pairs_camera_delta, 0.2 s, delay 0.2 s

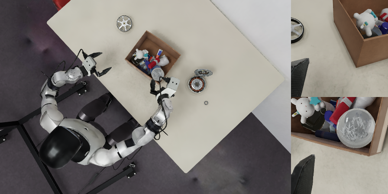R 71 -66 1018, -9 -69 72, 86 31 41, 82. L -198 -176 1028, 79 -46 41, 53 84 -7, 82. Camera 1186, 0 -5 -100

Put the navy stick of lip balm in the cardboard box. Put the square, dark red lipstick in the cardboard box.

R: position x=+3 y=+53 z=+0 rotation rx=-2.4 ry=-8.7 rz=-1.2 grip=+1 | L: position x=+0 y=+0 z=+0 rotation rx=+0.1 ry=+0.0 rz=+0.0 grip=+1
